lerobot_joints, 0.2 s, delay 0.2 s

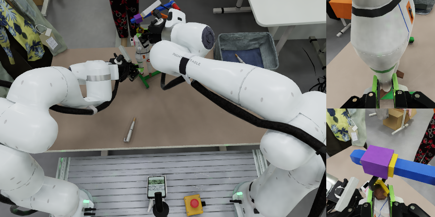R joints 53 3 -9 -113 49 173 -50, 584 59 338, 58 65 -50, 75 -66 1, 25. L joints -11 8 -9 -127 -105 148 133, 581 88 112, 44 -76 -48, -86 -50 0, 22. Camera -140 -8 1093, 45 -1 -89, -4 -100 -1
{"right_j1.pos": 53.4, "right_j2.pos": 2.6, "right_j3.pos": -9.2, "right_j4.pos": -112.8, "right_j5.pos": 49.4, "right_j6.pos": 172.6, "right_j7.pos": -50.2, "right_grip.pos": 29, "left_j1.pos": -10.9, "left_j2.pos": 8.0, "left_j3.pos": -9.4, "left_j4.pos": -126.8, "left_j5.pos": -105.1, "left_j6.pos": 148.4, "left_j7.pos": 132.9, "left_grip.pos": 25}

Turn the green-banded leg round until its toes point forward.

{"right_j1.pos": 53.4, "right_j2.pos": 2.6, "right_j3.pos": -9.2, "right_j4.pos": -112.8, "right_j5.pos": 49.3, "right_j6.pos": 172.6, "right_j7.pos": -50.2, "right_grip.pos": 0, "left_j1.pos": -10.6, "left_j2.pos": 8.2, "left_j3.pos": -9.1, "left_j4.pos": -126.6, "left_j5.pos": -105.0, "left_j6.pos": 147.1, "left_j7.pos": 133.2, "left_grip.pos": 0}
